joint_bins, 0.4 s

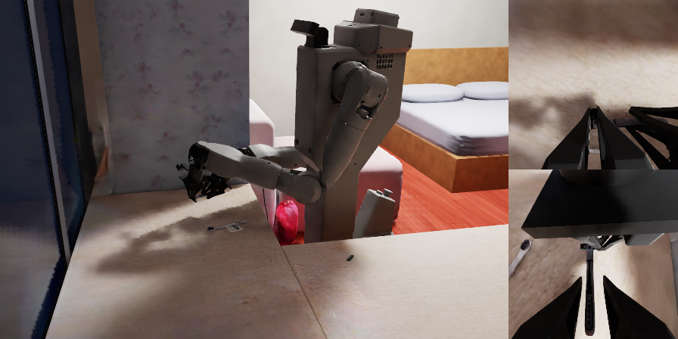R joints 14 -8 14 116 19 -48 12, 512 -123 87, 78 12 -62, 35 -90 27, 33. L joints 22 -5 -28 -84 -74 53 91, 579 -111 95, 13 -30 -95, -93 -38 0, 10. Camera 965 1697 876, -32 -88 -34, -94 34 0

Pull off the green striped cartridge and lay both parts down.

128 128 129 128 130 127 129 0 128 128 128 128 128 127 128 0
